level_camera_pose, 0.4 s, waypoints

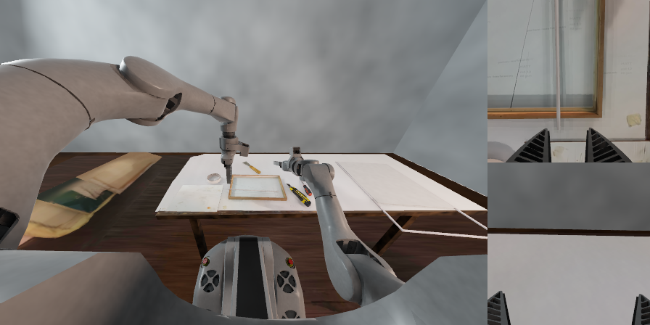R 259 436 753, 0 43 90, 100 0 0, 119. L -76 444 590, -4 100 -1, -2 -1 -100, 35. Base. Camera 547, 0 50 87, 100 0 0
R565609438500543590600500500119 L481611398496600499498499400035 B500500500

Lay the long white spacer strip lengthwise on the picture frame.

L481611398496600499498499400036
